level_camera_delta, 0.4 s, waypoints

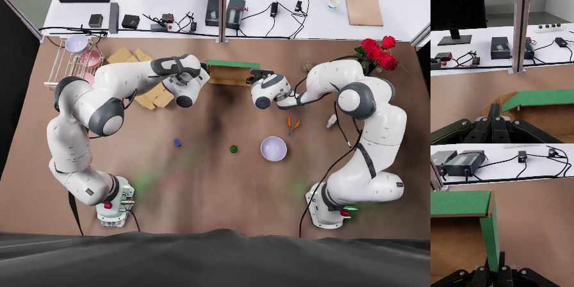R 227 1156 803, 6 58 81, 100 1 -9, 10. L -91 1033 790, 15 46 88, 99 1 -17, 0. Camera 1219, -1 95 32, 100 1 0

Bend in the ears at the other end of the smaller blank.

R499506500498501498490 L518505550504497499499
